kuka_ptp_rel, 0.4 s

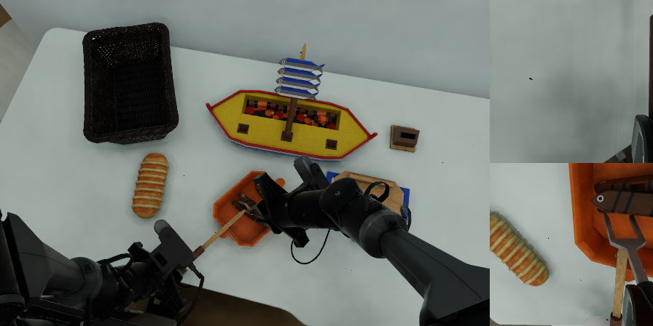R joints 30 116 -58 64 30 10, 291 -2 124, 2 55 -84, -57 -68 -46, 14. L joints -51 110 -14 -15 -24 -3, 161 127 63, 30 -26 -92, -57 -82 5, 14. Camera 116 -16 823, 36 8 -93, 23 -97 0

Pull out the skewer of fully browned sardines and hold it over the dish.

R: PTP_REL {A1 -0.18, A2 0.34, A3 -0.54, A4 -0.43, A5 0.36, A6 0.36}
R: GRIP(0.0)
L: PTP_REL {A1 -1.34, A2 0.05, A3 2.52, A4 0.06, A5 -2.64, A6 -1.60}
L: GRIP(0.0)
